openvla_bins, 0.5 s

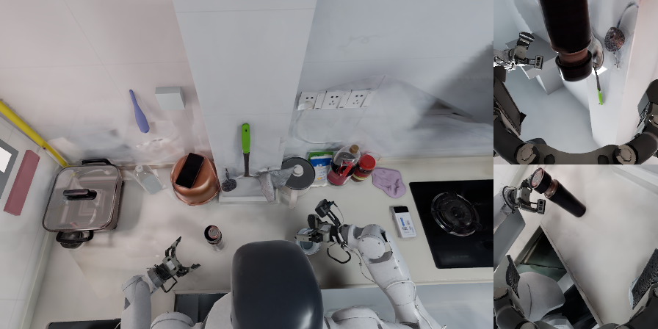R 199 233 1021, -85 -5 52, 51 -32 80, 121. L -222 342 1116, 78 -55 29, -62 -75 25, 121. Camera 1307, -1 -46 -89

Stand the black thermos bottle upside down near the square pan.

128 128 128 128 128 128 255 133 131 131 115 143 124 255
